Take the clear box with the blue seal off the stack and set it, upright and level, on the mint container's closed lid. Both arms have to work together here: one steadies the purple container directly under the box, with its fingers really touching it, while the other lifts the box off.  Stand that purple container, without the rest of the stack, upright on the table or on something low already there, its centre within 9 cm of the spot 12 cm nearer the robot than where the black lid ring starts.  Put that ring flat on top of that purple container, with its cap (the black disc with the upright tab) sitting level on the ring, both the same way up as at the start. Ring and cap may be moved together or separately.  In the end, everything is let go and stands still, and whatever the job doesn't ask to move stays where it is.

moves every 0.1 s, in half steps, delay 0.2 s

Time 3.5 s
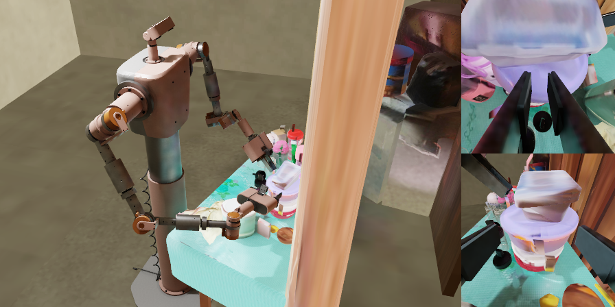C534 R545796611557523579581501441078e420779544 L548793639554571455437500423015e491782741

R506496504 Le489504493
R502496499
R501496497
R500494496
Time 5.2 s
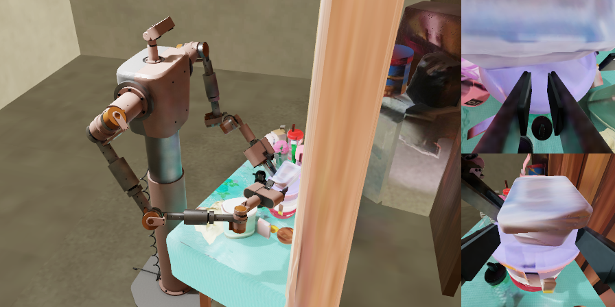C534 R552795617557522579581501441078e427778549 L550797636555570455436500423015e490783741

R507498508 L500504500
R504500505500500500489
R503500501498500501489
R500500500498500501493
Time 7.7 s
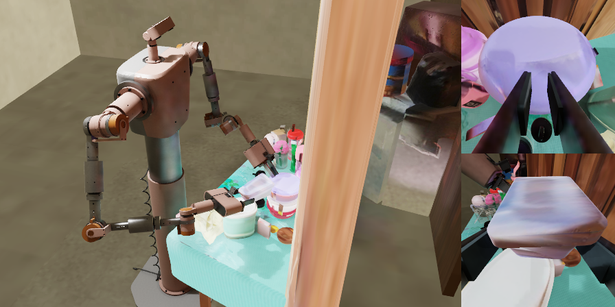C534 R511792594581523555556500417075e371780537 L550797636555570454436500423015e490783740

R436550511501516502500
R459546511503508501500e448500555
R482536504e476506545
R496528500
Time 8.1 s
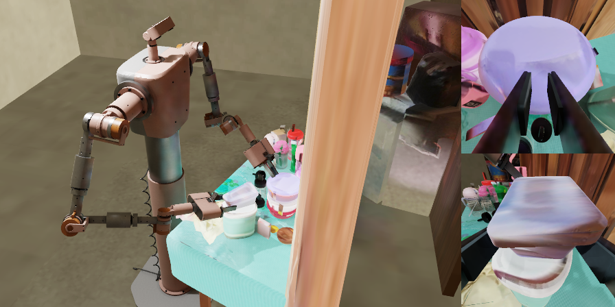C534 R498802595586523545547498412074e354778545 L550797636555570454436500423015e490783740

R500516500
R500510500
R500506500
R499502498
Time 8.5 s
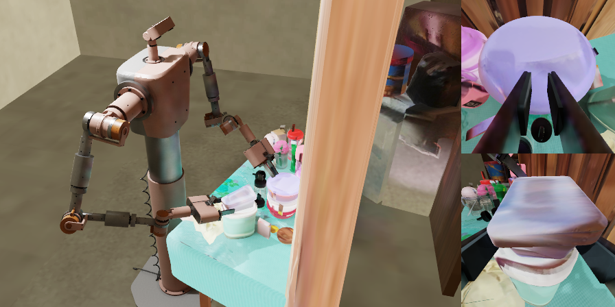C534 R498805595587522545546501411074e352779550 L550797636555570454436500423015e490783740

hold
hold
R500502500500500500514 L498498501
L498496501
R492502496 L500488500500502500508
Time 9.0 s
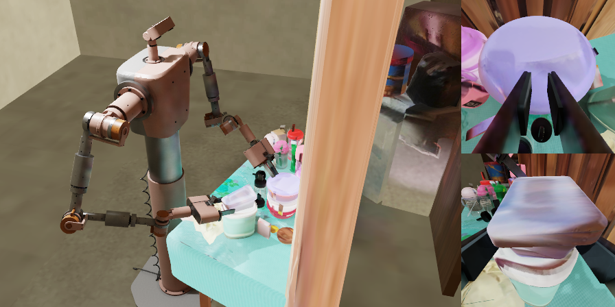C534 R498805595587522545546500411076e351779550 L550797636555570455436500423015e490783740

R485500493 L501480502500502500508
R471498485 L500480513500510500540
R459496477 L501480521500522500540
R456498461499496503500 L504498539498536501535
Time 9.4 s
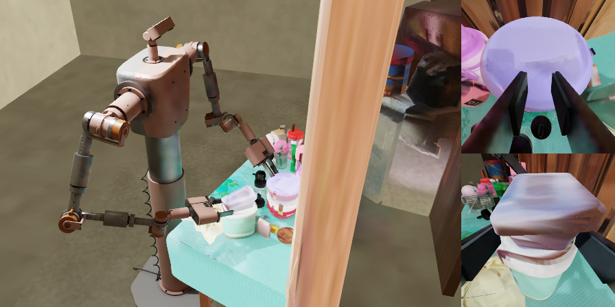C534 R495806594587522545546500411077e349778550 L549795636553571453434499425042e492782744

R458498449499490503500 L507514553497544499516
R479494425497478503500 L511534558500542500500e531484619
R498490407496466508500 L509548554500540500500e529476607
R540484411491460510500 L512552538501528502500
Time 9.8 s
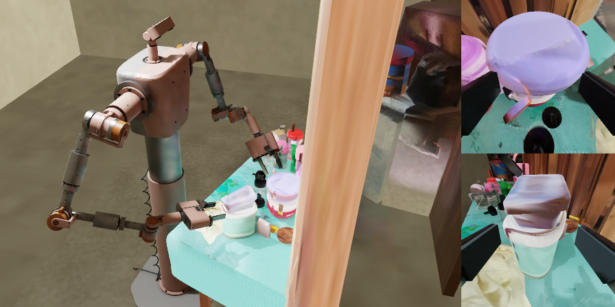C534 R486805585581524553554501416077e348773542 L550798645536570439414500449078e499779761

R573480426488458509500e646502406 L519554527501518502500
R599480455486462507500e669510438 L515540512500510500500
R613476484484466508500 L509522501
R615480507484470508500 L506512498
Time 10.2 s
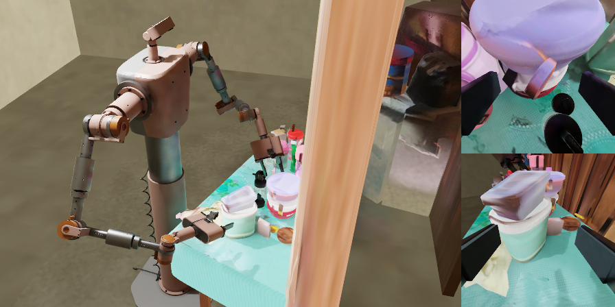C534 R498803569561534571575502434077e371771524 L552808651525570434407499464078e503776774

R612486521486474507500
R611492536484476508500
R613490548481478507500
R607496554481480507500
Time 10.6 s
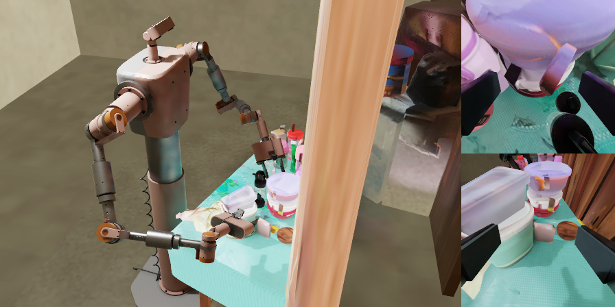C534 R524801574541548578588501453077e410768522 L552809651526570434407499463078e503775775

R597504562482480509500e648462554
R589510574481480507500e636462569
R582514578481482507500
R569520583481484507500
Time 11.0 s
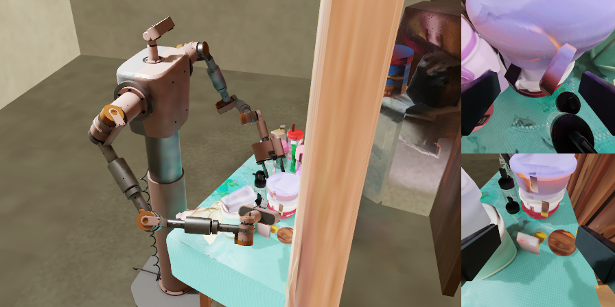C534 R543803587527560575594500466077e439760532 L552809651526570434407500464078e503775775

R557526586483486506500
R536524570487490505500
R524522555489492504500
R513514536492494501500
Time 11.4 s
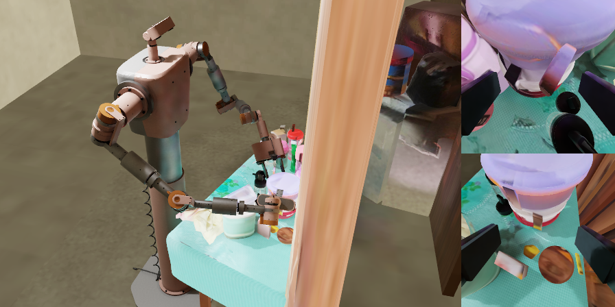C534 R552807602519569570596501474077e455754544 L552809651526570434407500464078e503775775

R505506519e510500526
R501502508e502504516
R501498504
hold
